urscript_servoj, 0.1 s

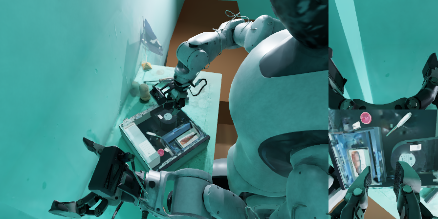R joints -65 -27 59 -138 -26 23 78, 293 -165 185, 24 31 -92, 58 -81 -12, 34. L joints 85 -90 -90 -141 87 -1 -37, 466 227 479, 98 -5 17, -6 -100 0, 121. Camera 266 355 857, 7 -61 -79, -99 -11 0
servoj([-1.1372, -0.4723, 1.0258, -2.4129, -0.4522, 0.4000, 1.3686]) # right
rq_move(183) # right
servoj([1.4809, -1.5731, -1.5636, -2.4586, 1.5252, -0.0234, -0.6412]) # left
rq_move(0) # left

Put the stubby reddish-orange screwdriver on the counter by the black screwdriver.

servoj([-1.0790, -0.5454, 0.9257, -2.4005, -0.5042, 0.4174, 1.4364]) # right
rq_move(186) # right
